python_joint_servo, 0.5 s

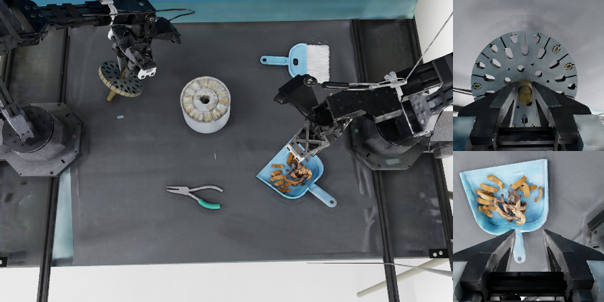R joints 14 -17 37 1 70 66, -61 -226 154, 0 0 -100, 61 -80 0, 29. L joints 37 16 19 1 85 1, 169 241 81, -29 40 -87, -81 -58 0, 14. Camera -319 -11 993, 28 -2 -96, -2 -100 1
right.servo_j([0.239, -0.304, 0.653, 0.020, 1.214, 1.144])
right.gripper.move(0.029)
left.servo_j([0.640, 0.272, 0.333, 0.011, 1.480, 0.017])
left.gripper.move(0.014)

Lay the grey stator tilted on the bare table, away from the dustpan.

right.gripper.move(0.030)
left.servo_j([0.648, 0.312, 0.361, 0.007, 1.491, 0.018])
left.gripper.move(0.000)
